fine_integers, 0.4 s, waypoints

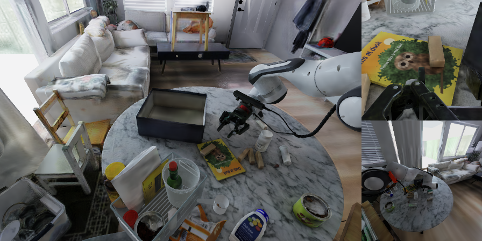R 653 -102 63, -1 91 -42, 100 1 0, 55. Camera 358 441 591, 57 -53 -63, -65 -76 5
65336,-10210,6271,-15137,-15259,-9604,5471

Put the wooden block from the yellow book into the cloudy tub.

65343,-3621,2436,-15079,-15300,-9615,5436
